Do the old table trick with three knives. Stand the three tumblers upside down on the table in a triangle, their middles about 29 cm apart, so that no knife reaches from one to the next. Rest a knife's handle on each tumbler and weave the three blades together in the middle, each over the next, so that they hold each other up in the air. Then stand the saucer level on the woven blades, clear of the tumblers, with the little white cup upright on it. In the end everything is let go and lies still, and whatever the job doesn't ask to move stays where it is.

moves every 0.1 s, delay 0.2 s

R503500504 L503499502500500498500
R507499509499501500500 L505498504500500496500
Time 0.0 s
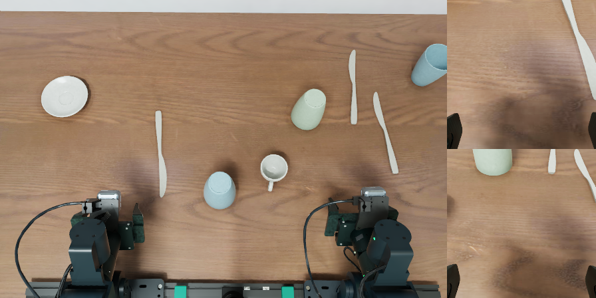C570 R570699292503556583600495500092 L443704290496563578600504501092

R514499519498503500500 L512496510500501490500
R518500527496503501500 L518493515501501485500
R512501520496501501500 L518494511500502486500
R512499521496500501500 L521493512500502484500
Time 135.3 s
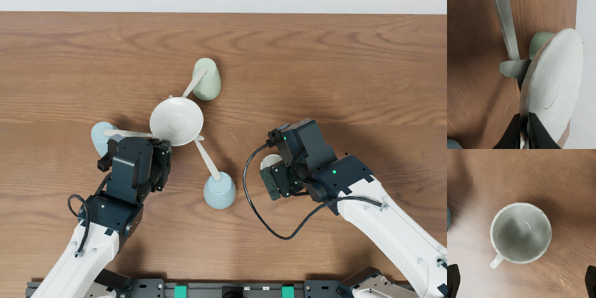C570 R534699309482592535589500546091 L470690321524561575517421559010

R495528506
R495536505497500499500 L499498496
R496537504496500498500 L498495492
R495532505497500499500 L496487486
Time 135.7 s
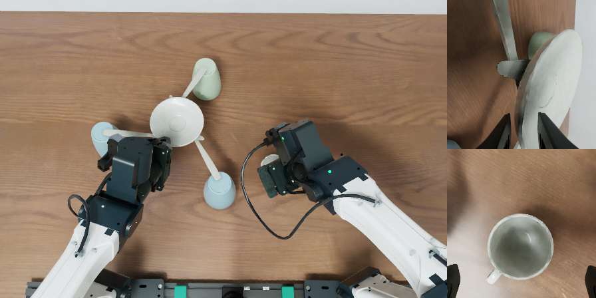C570 R533703312481591537589500546091 L470690321524562575517421559021

R495529504 L495477482
R496523503 L493467480503501500500
R497519501 L493459481503502501500
R498514500 L496459490505502500500
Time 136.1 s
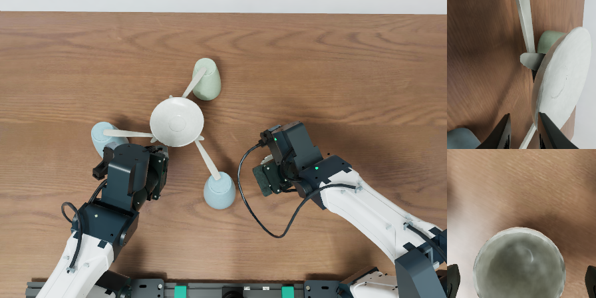C570 R531713315482591536589500546091 L468689313523566572518425563021

R499510498 L492464493504507506509
R499508498 L487476490500512512509
R499507498 L484482490500516516511
R499507498 L486483493501519517507
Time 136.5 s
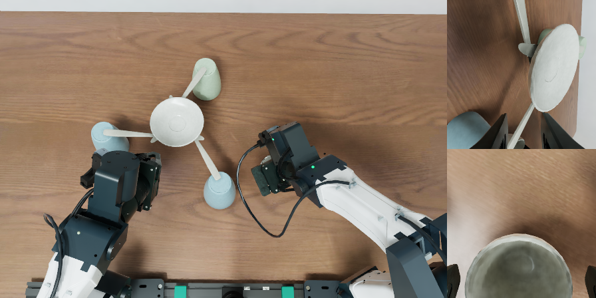C570 R531714315482592536589500546091 L465682309522568570522427564027

R499507498499500500494 L487487492502521518510
R499506498499500499494 L487489493502522519508
R499504499499500500488 L486491493502522520511
R499502500500500500488 L485490493503522520507
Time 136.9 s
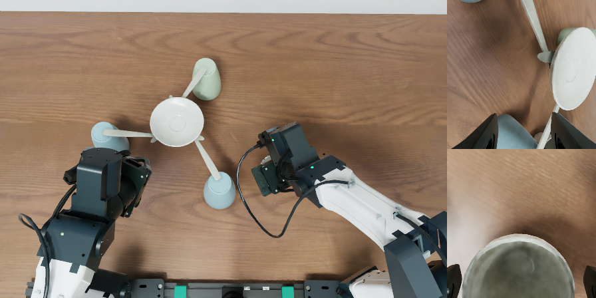C570 R531716315482592535589500546086 L459682304518576562546438563043

R499500500500500500488 L485491493504522521510
R499500500500500500488 L484491493504522521508
R500500500500500500488 L484491493505522521511
R500500500500500500488 L483491494506522521507
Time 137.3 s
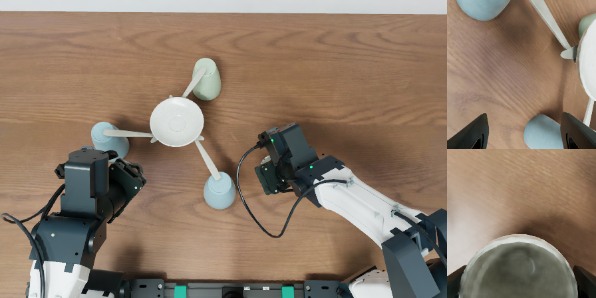C570 R531716315482592535589500546070 L454684301515580558566449555055

R500497500500500500488 L483491493507522521510
R500494500500500500494 L483494491506521522508
R500488500500500500494 L483498490506521522511
R499481500500500500494 L482503488505521522507
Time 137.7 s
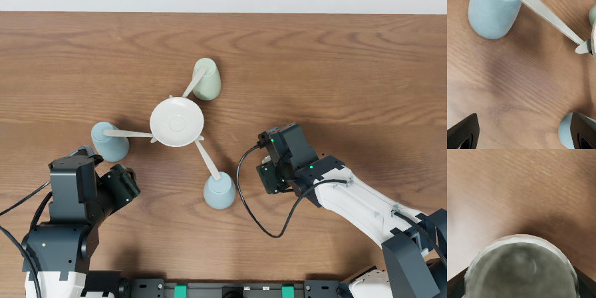C570 R531716315482592535589500546064 L448682298508580560586464537070

R498478503501500501504 L483507487504519521510
R496477507503500502500 L487507489503519518507
R494476511505500503500 L491505491503517515500
R493477512506500503500 L494504492503515512506
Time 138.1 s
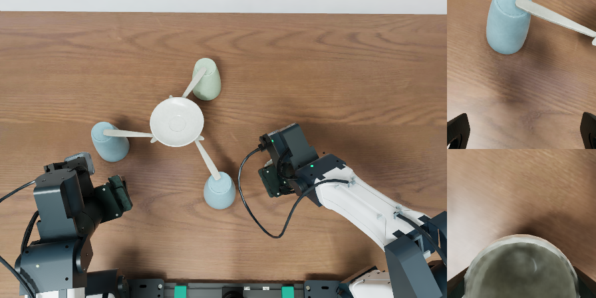C570 R533716312485594530589500546064 L441683295501577564596481521083

R494479512506500503500 L496504493502514510506
R494480511506500503500 L497503494502513509500
R494480510506500503500 L498503495502512508500
R494480510505500503500 L499503495502511507500
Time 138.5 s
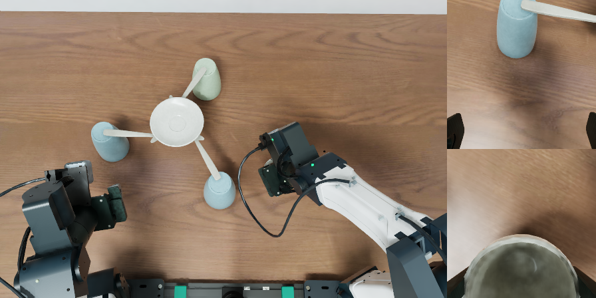C570 R533715312485594530589500545064 L438683293499575566599491512089

R495484509504500503500 L500503495502510506500
R497491506503500502500 L501502496502508503500
R499498501 L503502498501506501500
L504501498501504500500
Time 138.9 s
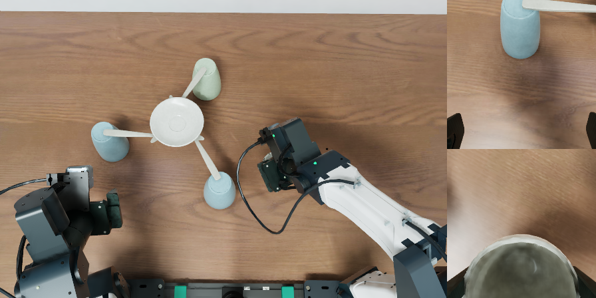C570 R531710315483592534589500545064 L436684292498573568600499505089

L505501498500503499500
L504501498500503499500
L504501499
L503501499
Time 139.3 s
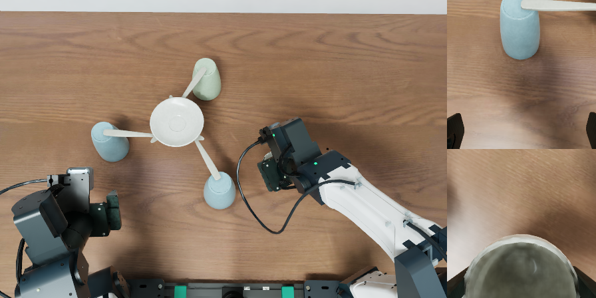C570 R531710315482592535589500545064 L436684292498573569600500502089

L502501499
hold
hold
hold
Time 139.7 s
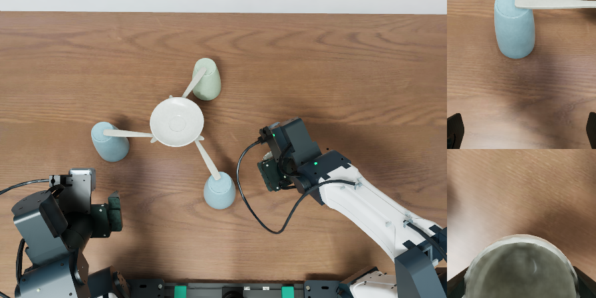C570 R531710315482592535589500545064 L437684292501573569600499500089

hold
R497497500
R494493502499499499500
R484482507500497499500
R475471514500496500500
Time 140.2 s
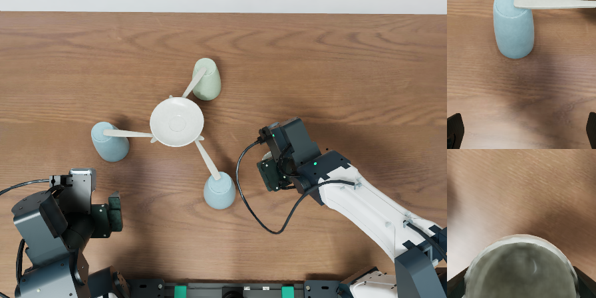C570 R531710315482592535589500546064 L437684292501573569600499500089

R466464519501495500500
R464464520500496500500
R463466519499495499500
R463467520499495499500
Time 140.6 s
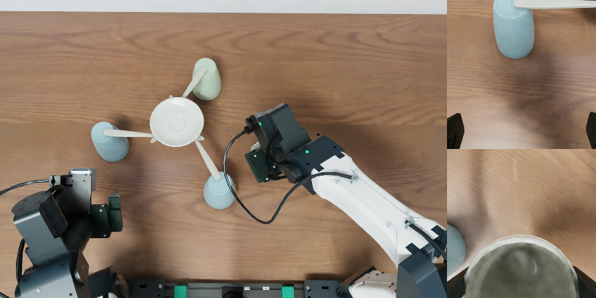C570 R522699318479592534586501551064 L437684292501573569600499500089

R460468522499495498500
R459470522499494498500
R460477521499494498500
R462484519500494499500
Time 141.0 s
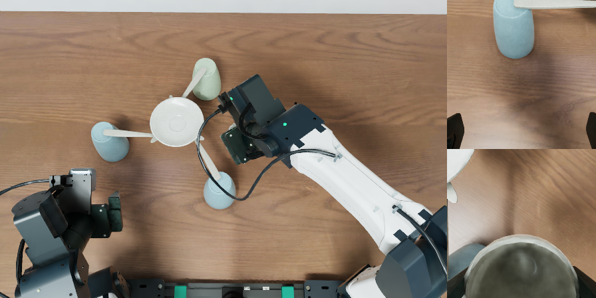C570 R506683325476592532582501557064 L437684292501573569600499500089

R468491515499495498500
R466496513498494498500
R463499513499493497500
R464502513499493498500
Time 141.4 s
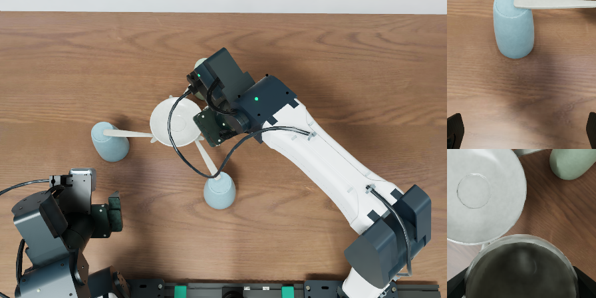C570 R496677329474591531579501561064 L437684292501573569600499500089

R465508510499493497500
R469511509499493497500
R472513507499494497500
R478514505498495497500
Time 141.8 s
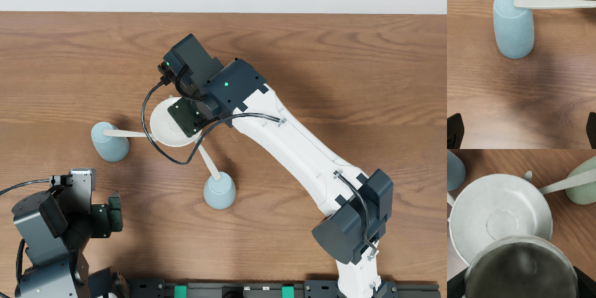C570 R484674333472591530575501566064 L437684292501573569600499500089

R485517504498496497500
R489519504499497498500
R493521503498497497500
R493521503498497497500
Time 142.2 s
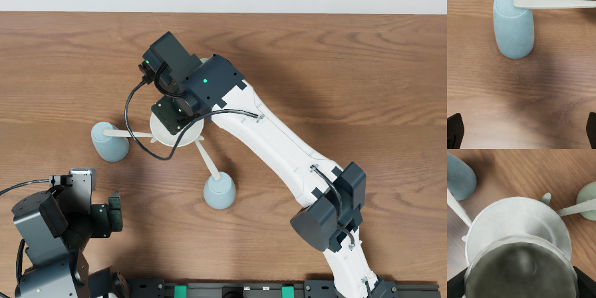C570 R477676334472591529573501569064 L437684292501573569600499500089

R494522503498497497500
R495521503499497497500
R496520503499498498500
R499523501498498497500
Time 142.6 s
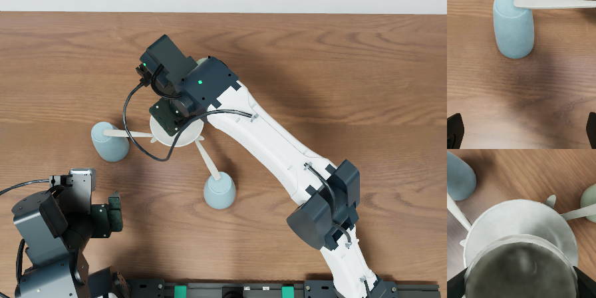C570 R475678335471591529572501570064 L437684292501573569600499500089

R501524499497498496500
R502521498497498496500
R501517499498498496500
R501516499498498496500
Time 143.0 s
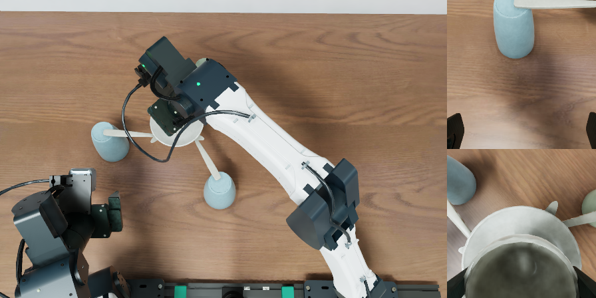C570 R474680335471591529572501570064 L437684292501573569600499500089

R501515499498498497500
R501515499498498497500
R502515499498499497500
R501512500498499497500
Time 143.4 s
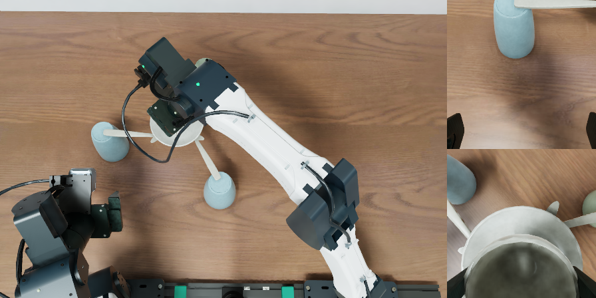C570 R474680335471591529571500570064 L437684292501573569600499500089

R501509500
R500505500
hold
R500496500
